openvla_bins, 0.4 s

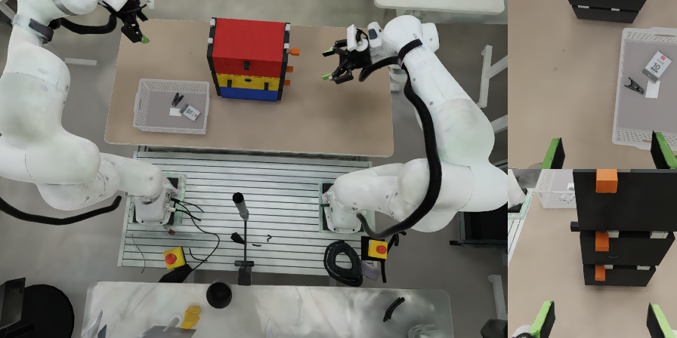R 240 -362 1026, -83 5 56, 9 -97 21, 82. L -351 -449 952, 26 18 95, 10 97 -22, 77. Camera 1164, 0 -22 -98

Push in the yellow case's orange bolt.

128 128 128 128 128 128 254 128 128 128 128 128 128 239
